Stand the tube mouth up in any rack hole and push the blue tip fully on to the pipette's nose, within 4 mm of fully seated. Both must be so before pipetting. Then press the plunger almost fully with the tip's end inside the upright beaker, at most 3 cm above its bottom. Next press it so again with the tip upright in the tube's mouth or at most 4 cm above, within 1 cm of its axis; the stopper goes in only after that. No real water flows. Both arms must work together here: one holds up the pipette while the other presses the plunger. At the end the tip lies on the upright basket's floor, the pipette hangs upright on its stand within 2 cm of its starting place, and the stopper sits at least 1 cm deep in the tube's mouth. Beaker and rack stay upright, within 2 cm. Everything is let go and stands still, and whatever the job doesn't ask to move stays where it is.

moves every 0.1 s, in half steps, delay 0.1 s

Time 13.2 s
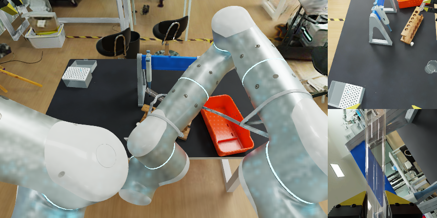C551 R504655387522501598434574514019e550586388 L385577412530595511511508401047e399513283

R500498498522502598490
R498496498524500599490
R500498500523500596490e496492499
R500500500512500551490e496490499
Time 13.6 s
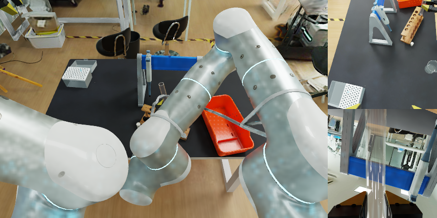C551 R504655387523501597403504523019e551586388 L385577412530595511511508401047e399513283

R498498502503500508490
hold
hold
hold
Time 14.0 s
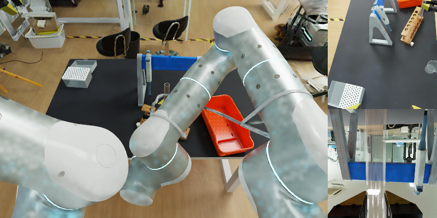C551 R504655387522501597403501522019e550585387 L385577412530595511511508401047e399513283

R506506515502510500490e492496499
R519518542504530497490e475490496
R524520561506546497490e461484494
R515508554506542501490e463486494
R501500530504522501490e481492497
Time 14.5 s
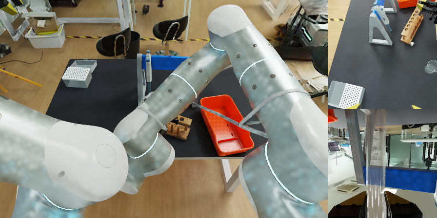C551 R509659395545498589411501545019e546584387 L385577412530595511511508401047e399513283

R496498511
hold
hold
hold
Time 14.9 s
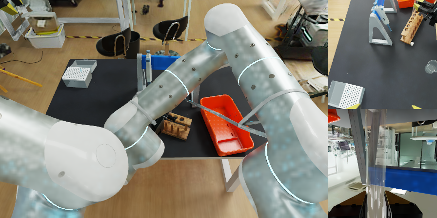C551 R509659396547498588412500547019e544583387 L385577412530595511511508401047e399513283

hold
R500504500
R500506500
R500508500
R498508500
R500508500
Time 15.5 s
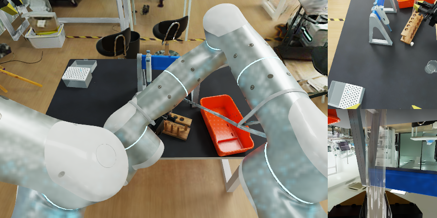C551 R509660396547498588412501547019e543583387 L385577412530595511511508401047e399513283

R500508500
R500508498
R498508500
R498508500
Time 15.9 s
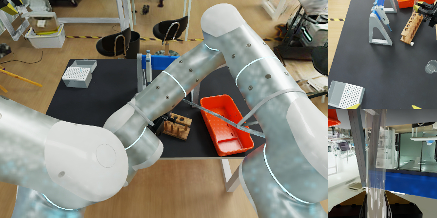C551 R509662396547498588412501547019e542583386 L385577412530595511511508401047e399513283

R500508500
R500508500
R500508500e485492496
R500508500e483492497
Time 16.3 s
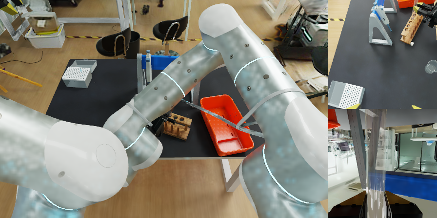C551 R509663396547498588412500547019e541583386 L385577412530595511511508401047e399513283

R498506502
R500504502
hold
hold
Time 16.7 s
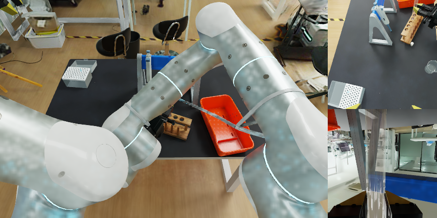C551 R508664396547498588412500547019e537582385 L385577412530595511511508401047e399513283

hold
R498518500e483500497
R496560503e450506490
R498592502e422518482
R500578502e430522483
R496534501e464512490
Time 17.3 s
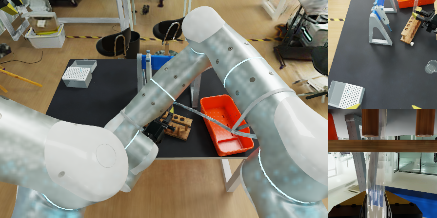C551 R510679396547498588412501547019e530584384 L385577412530595511511508401047e399513283

R492506499
R496500499
hold
hold
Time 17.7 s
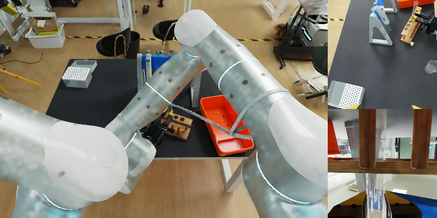C551 R509680396547498588412501547019e527585383 L385577412530595511511508401047e399513283

hold
R500500500500500500519 L500500500500500500460
R500500500500500500519 L500500500500500500460
R500500500500500500515 L500500500500500500467
L500500500500500500486
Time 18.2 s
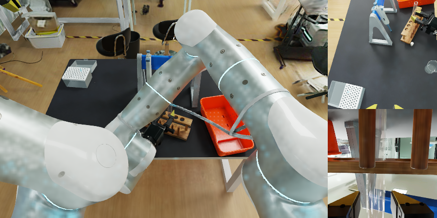C551 R509680396547498588412500547036e527585383 L385577412530595511511508401000e399513283

hold
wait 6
R489484480
R477468459
R465460447
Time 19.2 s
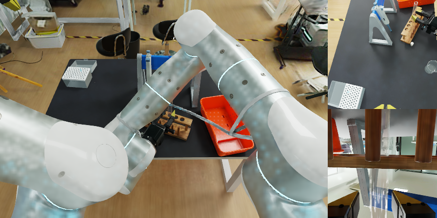C551 R508677393548497588412501548037e525584382 L385577412530595511511508401000e399513283

R461458445
R473474468
R484492488
hold
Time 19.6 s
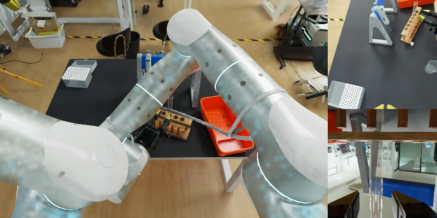C551 R503672386547498588412501547037e521583381 L385577412530595511511508401000e399513283

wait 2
R498498498494500499500e513498504
R495496495478504500500e550498518
R488492490462506502500e594502532
R482486489455504507500e621510533
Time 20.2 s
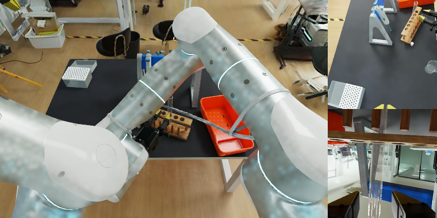C551 R502671385549509587413511548037e529583383 L385577412530595511511508401000e399513283

R482482491457502509500e620514527
R487484496471502509500e588514516
R496492499489502508500e544508507
hold
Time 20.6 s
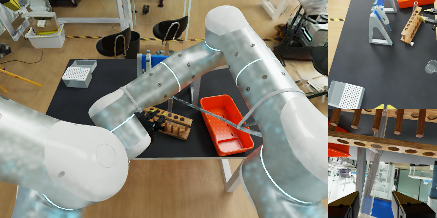C551 R499669384549529582413517546037e544585387 L385577412530595511511508401000e399513283

hold
hold
hold
R496504503494500501500e512504502
R485516508484498503500e537510504
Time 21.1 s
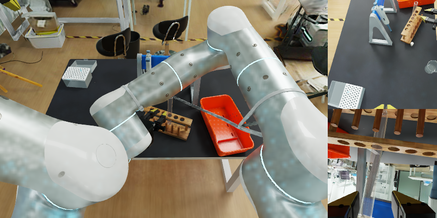C551 R499669384548530582412517545037e548586387 L385577412530595511511508401000e399513283

R475530520473496506500e568518507
R465534534461494512500e600524506
R453522550458490519500e630530500
R454508570461488520500e644536489
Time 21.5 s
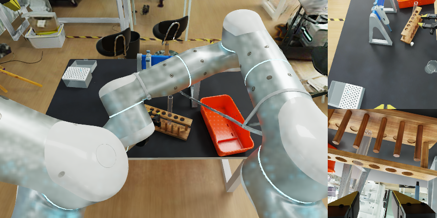C551 R488675389537554576407521531037e563590387 L385577412530595511511508401000e399513283

R469496588467484521500e652538478
R473466608476484526500e656536465
R491444619486484525500e649532456
R509432622494486523500e636528448
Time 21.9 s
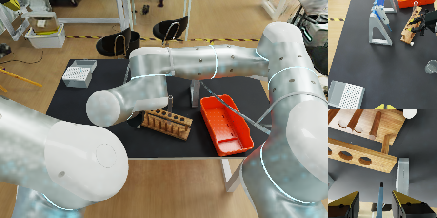C551 R479670406515571568401512509037e589596382 L385577412530595511511508401000e399513283

R524430614501488520500e615522447
R533440592504492514500e588516456
R531462558503498508500e554510469
R519484527e522504486
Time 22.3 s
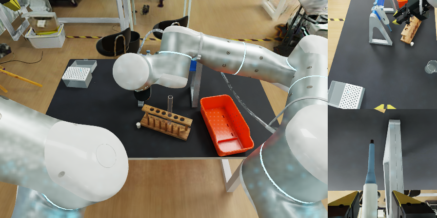C551 R482658423501571570400501501037e607600375 L385577412530595511511508401000e399513283

R508498509
hold
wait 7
R501518518e498500500
R502552552e496500501
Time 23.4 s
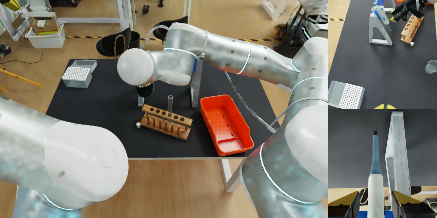C551 R482658425500571570400500501037e609600374 L385577412530595511511508401000e399513283

R510566563e496500503
R516548540e498500500
R508520511
hold
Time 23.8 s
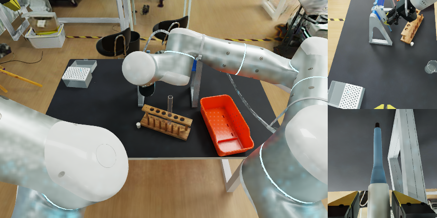C551 R484667434502571570400501502037e608600374 L385577412530595511511508401000e399513283

hold
hold
hold
R498500498500500500463
R500500498500500500463
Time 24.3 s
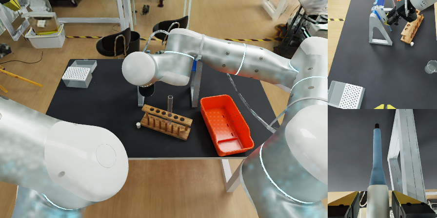C551 R484667433502571570400501501023e608600374 L385577412530595511511508401000e399513283

R500500500500500500477
R500500500500500500479
R500500500500500500479
R500500500500500500479
R502482498
R501466496
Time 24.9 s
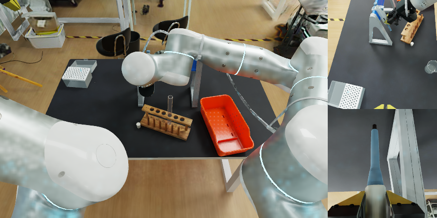C551 R484666433502571570400502502022e608600374 L385577412530595511511508401000e399513283

R495442470
R494428448
R487418429
R486414423
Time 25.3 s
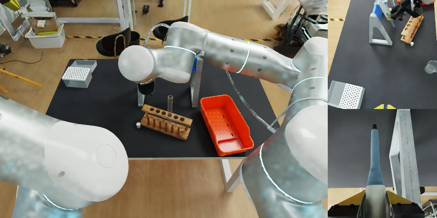C551 R485656425504572569400503503022e608600374 L385577412530595511511508401000e399513283

R485412421503496504490
R486412423503496504490
R484440452503496506490
R485470482503498506490
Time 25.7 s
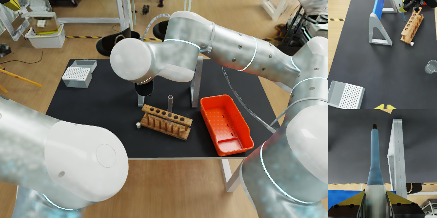C551 R483642412502571570400501501022e607600375 L385577412530595511511508401000e399513283

R498494498
R498496500
R498496500
R498496500
hold
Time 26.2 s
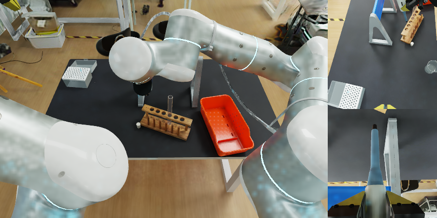C551 R483641411502571570400501502022e607599375 L385577412530595511511508401000e399513283

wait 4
R495496507502498500490e496496503
R478482528504498499490e485484508
R454464556508496501490e469468519
R428444584513494504490e450456526
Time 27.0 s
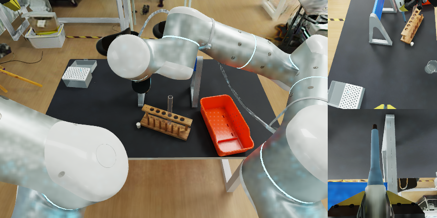C551 R479638416500569572400500499022e603596377 L385577412530595511511508401000e399513283

R405430602515494506490e432448533
R381420616517492505490e411442537
R357416618517488505490e393444537
R342420614517488505490e378452534
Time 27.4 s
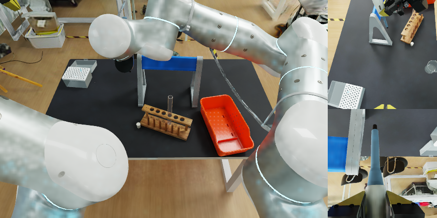C551 R456623437491560579400497491022e588587383 L385577412530595511511508401000e399513283

R329432608515486508490e363464530
R319452598513486506490e354480523
R322480591511486504490e349498516
R324512579509486505490e349516508
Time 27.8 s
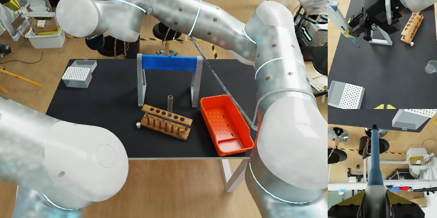C551 R422613456479551584402495479022e562583387 L385577412530595511511508401000e399513283

R343548570505488503490e356534499
R364584560500490500490e365550491
R389620552499492496490e378560485
R416644548499494492490e394572481
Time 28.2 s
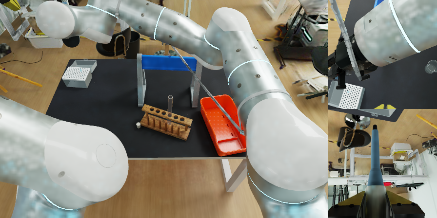C551 R394627467471548583405496469022e538590387 L385577412530595511511508401000e399513283

R440636540495496497490e413574477
R463624534494500499490e431566477
R484620529495502495490e448558480
R493602517497500494490e463546482
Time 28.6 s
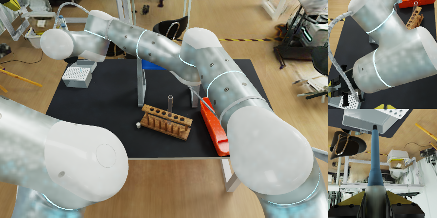C551 R385652474471550581406499467022e523602383 L385577412530595511511508401000e399513283

R497564509e480530489
R503528506e493512495
R503506504
hold
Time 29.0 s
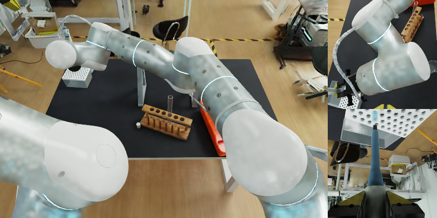C551 R384660474471552581406499467022e519606381 L385577412530595511511508401000e399513283

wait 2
R500502502
R500506502500502498490
R500510502
R497510496498502500490
R498508498
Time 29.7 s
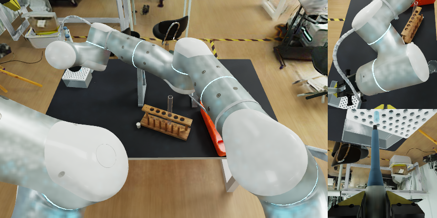C551 R385662475472552581405500468022e519607381 L385577412530595511511508401000e399513283

R500508500500504500490
R500506500
R495506497
R498506498
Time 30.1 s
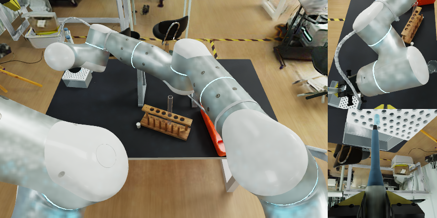C551 R385663475474552581405500469022e518607381 L385577412530595511511508401000e399513283

R498508498
R498510498
R498512498
R500512498
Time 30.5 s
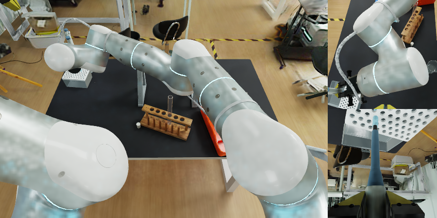C551 R384664475473552581405499469022e518608380 L385577412530595511511508401000e399513283

R502512498
R500514498
R500514500
R500512500
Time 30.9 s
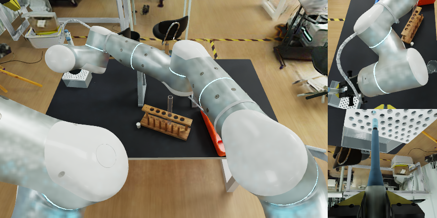C551 R384665475473552581405499469022e517608380 L385577412530595511511508401000e399513283

R502508500
R502506498
R502506498
R500506498
R500506498
R502506498
R500506498
R500506498
R500484498
R500464498
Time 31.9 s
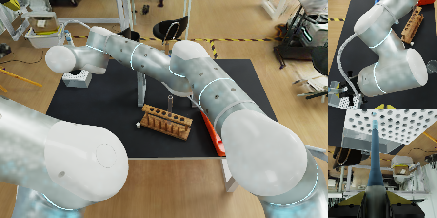C551 R385666475474552581405500469022e517608380 L385577412530595511511508401000e399513283

R500466500
R496474503
R498490502
R498494500
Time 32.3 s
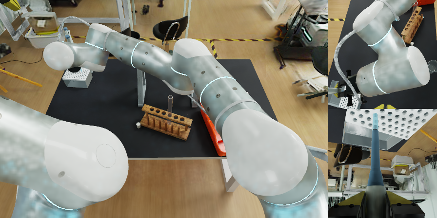C551 R385662475474552581405500469022e518607381 L385577412530595511511508401000e399513283

R498492500
R498492500
R498494500
hold
hold
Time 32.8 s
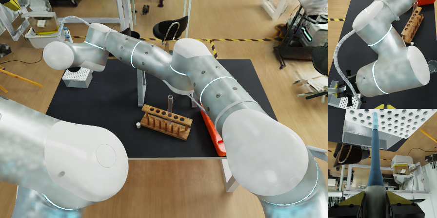C551 R384661475474552581405500469022e518607381 L385577412530595511511508401000e399513283

hold
R500502500
R500506500
R500508500498502500490
R500512500
R500512500
R500512500500502498490
R500510500
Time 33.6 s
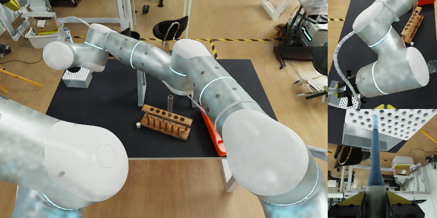C551 R385663475475553581404500471022e517608380 L385577412530595511511508401000e399513283

R498510498
R500510500
R500510500
R500512500
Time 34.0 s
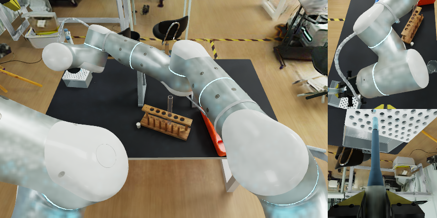C551 R384664475475553581404500471022e517608380 L385577412530595511511508401000e399513283

R500514500
R500514500
R502516500
R502516500
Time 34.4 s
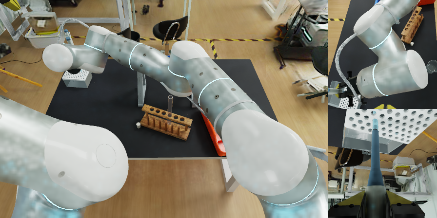C551 R384665475475553581404500471022e516608380 L385577412530595511511508401000e399513283

R502516500
R502514500e493494497
R502514500e493492497
R504516497
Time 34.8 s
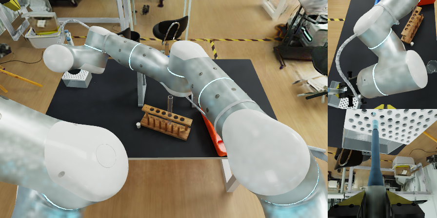C551 R384666475475553581404499471022e516608379 L385577412530595511511508401000e399513283

R504514497
R500500500
hold
hold
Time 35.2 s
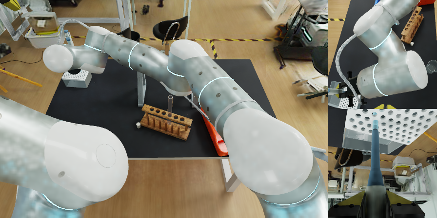C551 R384665475475553581404500471022e515607379 L385577412530595511511508401000e399513283

R500504500
R500504500
hold
hold
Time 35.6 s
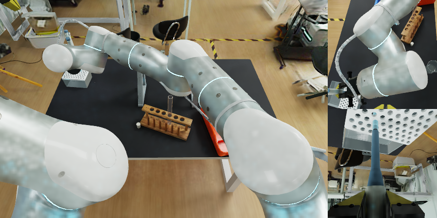C551 R384666475475553581404500471022e516606380 L385577412530595511511508401000e399513283

hold
R502460500
R502420500
R496388501
R496384501
R498430498
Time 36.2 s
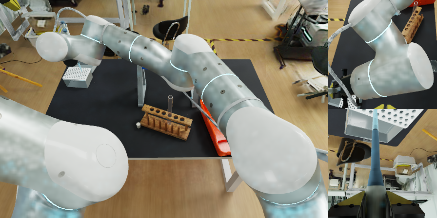C551 R385649475476553581404501471022e518603381 L385577412530595511511508401000e399513283

R498470498
hold
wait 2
R500496498500498502490e507498503
R496480490505496503490e515492508
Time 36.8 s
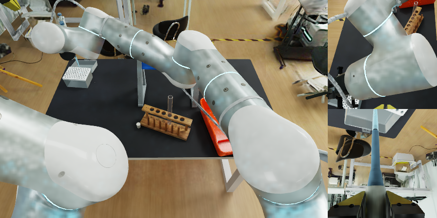C551 R384645475475553581404500470022e520600382 L385577412530595511511508401000e399513283

R495458479509490505490e528484512
R492438461511484506490e543474517
R493426444511480506490e556466519
R498424425515476506490e568460520
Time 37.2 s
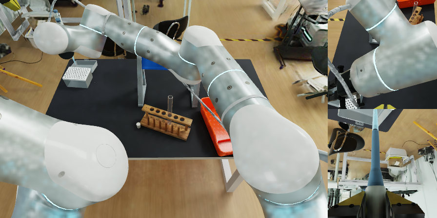C551 R383636468466547581408498462022e527596384 L385577412530595511511508401000e399513283

R505426404515472506490e578454520
R516440382515470504490e588448516
R530458368512468502490e593444513
R544484347510464496490e601442508
